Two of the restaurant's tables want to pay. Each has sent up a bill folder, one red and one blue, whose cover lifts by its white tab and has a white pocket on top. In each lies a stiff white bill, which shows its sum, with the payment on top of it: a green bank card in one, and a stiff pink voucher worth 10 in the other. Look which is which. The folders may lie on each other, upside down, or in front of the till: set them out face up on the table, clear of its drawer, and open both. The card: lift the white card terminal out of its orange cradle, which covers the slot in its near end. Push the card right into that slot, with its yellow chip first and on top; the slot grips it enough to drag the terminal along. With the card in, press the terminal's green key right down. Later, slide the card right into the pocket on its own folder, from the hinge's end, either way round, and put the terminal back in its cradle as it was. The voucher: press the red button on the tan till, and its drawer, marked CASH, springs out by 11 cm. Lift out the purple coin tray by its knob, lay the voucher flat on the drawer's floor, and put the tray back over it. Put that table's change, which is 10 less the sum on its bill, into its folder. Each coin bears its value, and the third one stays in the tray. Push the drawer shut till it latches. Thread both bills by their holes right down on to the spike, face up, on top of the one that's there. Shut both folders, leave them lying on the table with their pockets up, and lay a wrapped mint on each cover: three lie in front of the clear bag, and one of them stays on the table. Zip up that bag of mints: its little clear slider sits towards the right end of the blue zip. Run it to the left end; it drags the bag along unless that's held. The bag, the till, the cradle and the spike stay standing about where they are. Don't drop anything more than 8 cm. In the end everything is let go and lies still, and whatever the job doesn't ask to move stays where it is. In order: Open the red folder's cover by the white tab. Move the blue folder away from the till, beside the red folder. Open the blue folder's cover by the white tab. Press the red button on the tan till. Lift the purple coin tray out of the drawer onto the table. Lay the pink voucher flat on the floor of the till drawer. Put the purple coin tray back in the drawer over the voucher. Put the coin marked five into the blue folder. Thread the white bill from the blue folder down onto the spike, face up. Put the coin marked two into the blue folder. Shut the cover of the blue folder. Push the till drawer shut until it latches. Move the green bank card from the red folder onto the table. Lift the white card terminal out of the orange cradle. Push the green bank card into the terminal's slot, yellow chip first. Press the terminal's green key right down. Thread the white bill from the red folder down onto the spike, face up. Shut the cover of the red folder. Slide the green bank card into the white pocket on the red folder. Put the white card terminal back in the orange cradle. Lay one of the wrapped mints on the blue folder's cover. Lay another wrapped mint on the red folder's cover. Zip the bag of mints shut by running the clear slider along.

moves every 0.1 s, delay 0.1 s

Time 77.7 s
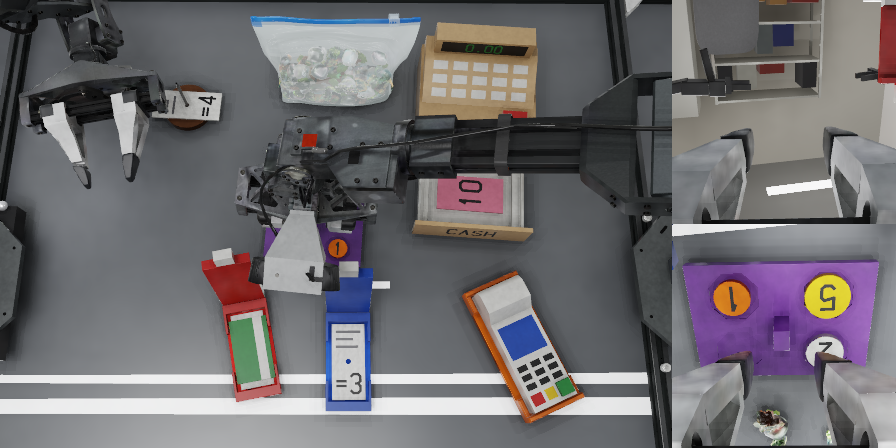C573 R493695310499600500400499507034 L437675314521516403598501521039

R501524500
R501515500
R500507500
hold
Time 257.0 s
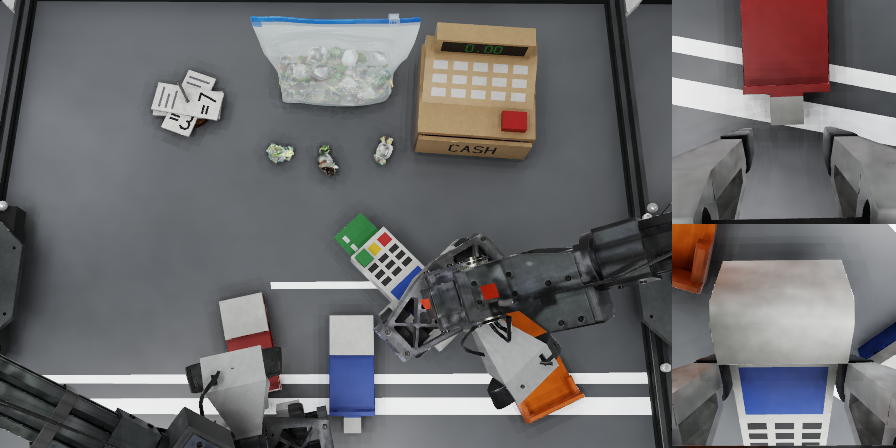C573 R525696287487598514428500430055 L478698255491593536598501520039

R498495499 L508469508490518504500
R498496500 L508472513490518504500
R499496500 L510473514490518504522
R499496500 L510472512490518503522
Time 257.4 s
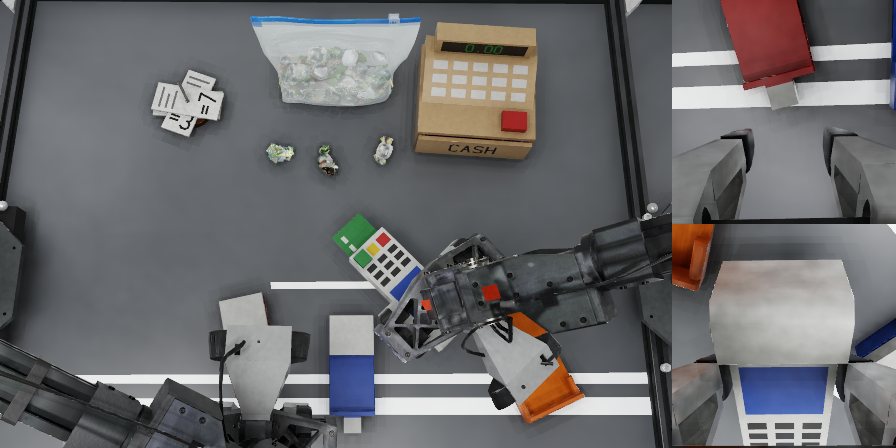C573 R525696287487598514429500430055 L479689255492596526600509497039

R499497500 L510474512490519502513
R499497499 L511474513490519501500
R499497499 L511477516491519500500
R499497500 L510479518492520499500
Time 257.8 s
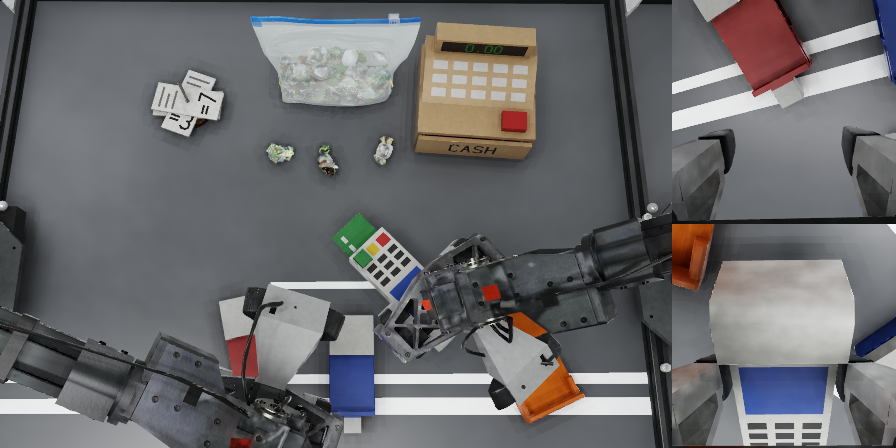C573 R525696287486598514429500430055 L480682258490599514594514468061

R499497500 L511481520493520497500
R500498500 L511484522493520496500
R499497500 L511487524494520495500
R499497500 L512488525494520494500
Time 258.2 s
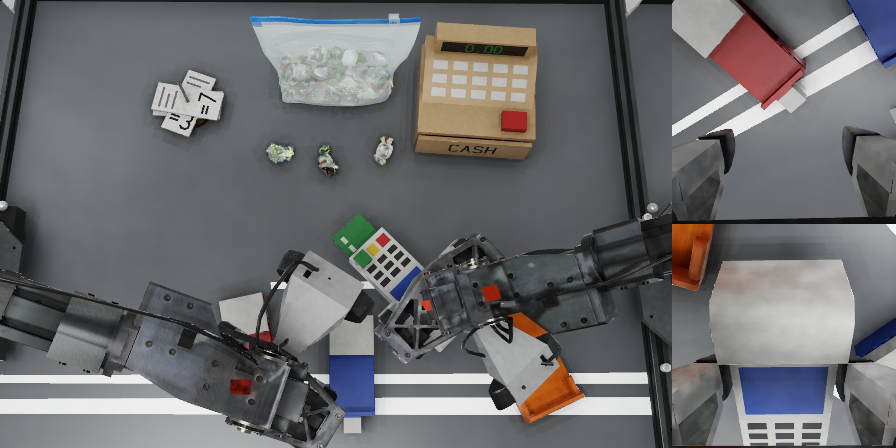C573 R525696287486598514429500430055 L483677263493600505582509444061

R499498500 L512490525495520493500
R499497500 L511491527495520492500
R499498500 L512492528495520491500
R499498500 L512493528495520490500
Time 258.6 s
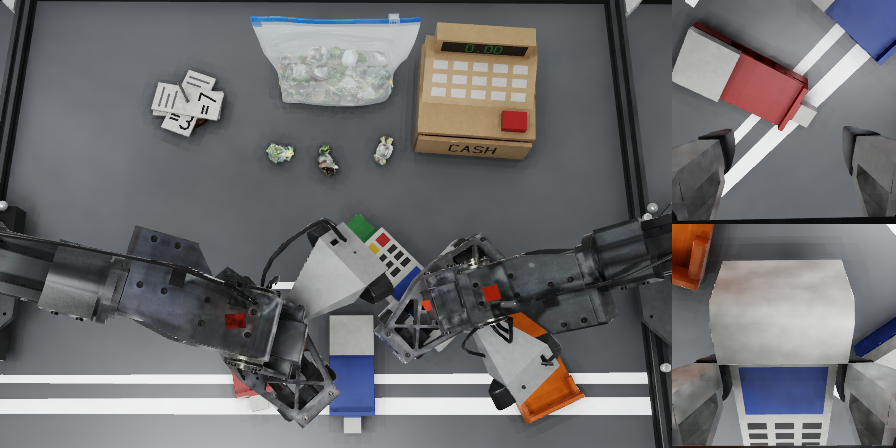C573 R525695287486598514429500430055 L485675269498600499567501426061

R499498500 L513494529496519490500
R499498500 L513496529496519489500
R499498500 L513497529496519489500
R500498500 L513496530496519488500
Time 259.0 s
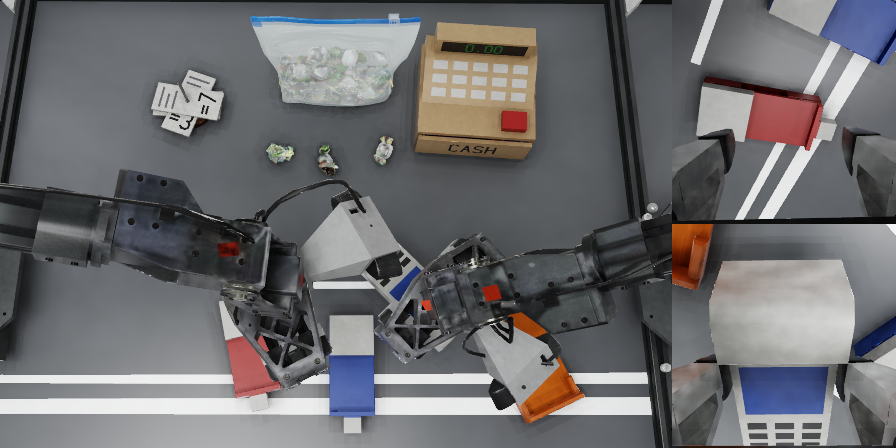C573 R525695287486598514429500430055 L488674277506599491545490411061

L512497530496519488500
L512497530496519488500
L513499530496518489500
L512503529496518490500
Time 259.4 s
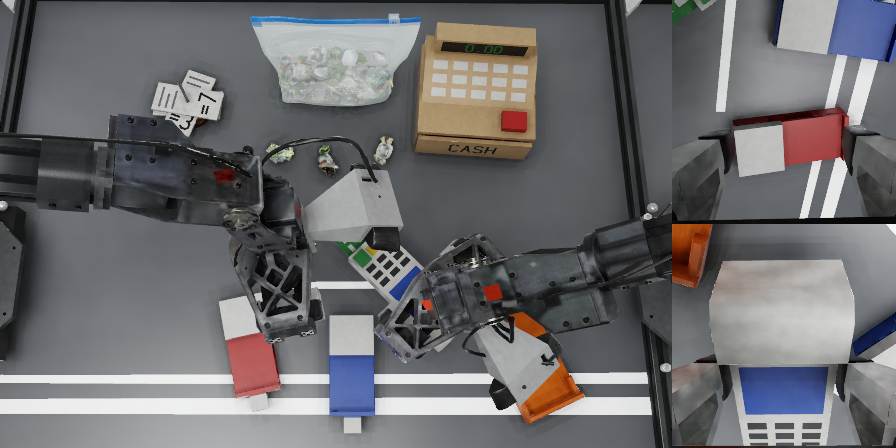C573 R525695287486598514429499430055 L492674286515597480516478404061

L513503529496518489500
L514503530497518489500
L514503530497518489500
L514503530498518488500
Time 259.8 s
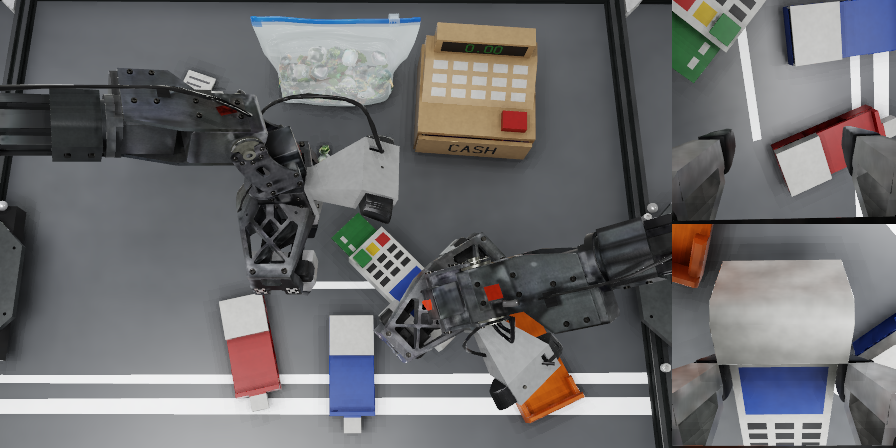C573 R525695287486598514429499430055 L494674293520593470488472405061

L514504529498518487500
L514505529498518487500
L513507528500517487500
L513508527501517486500
